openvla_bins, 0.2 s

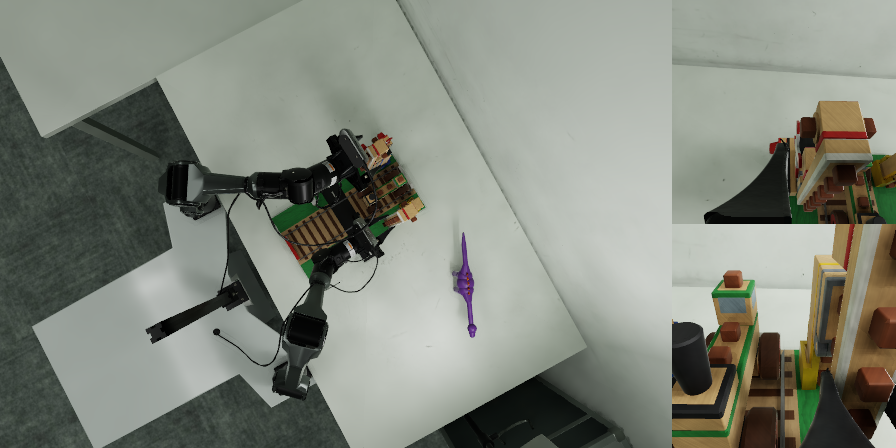R 151 -3 1249, 83 -50 25, 53 85 -5, 31. L 75 -169 1032, 69 -40 60, 53 85 -4, 79. Camera 1331, 0 -4 -100

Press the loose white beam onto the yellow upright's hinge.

128 128 129 128 128 128 0 128 128 128 128 128 128 205
